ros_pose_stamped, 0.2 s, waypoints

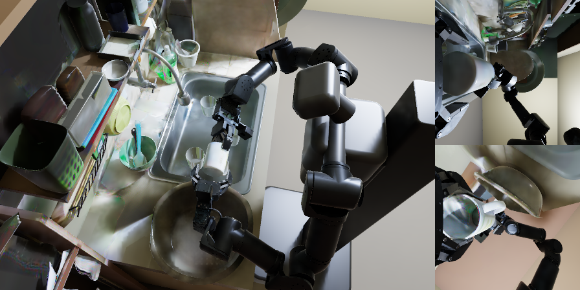R 355 52 324, 0 100 -1, -59 1 81, 81. L 355 107 327, 0 -100 0, -100 0 -1, 104. Camera 237 624 1336, 11 -51 -85, -98 -21 0
right_pose: {position: {x: 0.3546, y: 0.0515, z: 0.3241}, orientation: {x: -0.219, y: 0.676, z: 0.670, w: 0.216}}
right_gripper: {position: 0.0805}
left_pose: {position: {x: 0.3548, y: 0.1073, z: 0.3275}, orientation: {x: 0.499, y: -0.502, z: 0.503, w: 0.496}}
left_gripper: {position: 0.1039}

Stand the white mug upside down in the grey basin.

right_pose: {position: {x: 0.3545, y: 0.0511, z: 0.3238}, orientation: {x: -0.221, y: 0.675, z: 0.670, w: 0.217}}
right_gripper: {position: 0.0634}
left_pose: {position: {x: 0.3546, y: 0.1083, z: 0.3247}, orientation: {x: 0.500, y: -0.501, z: 0.503, w: 0.496}}
left_gripper: {position: 0.0621}
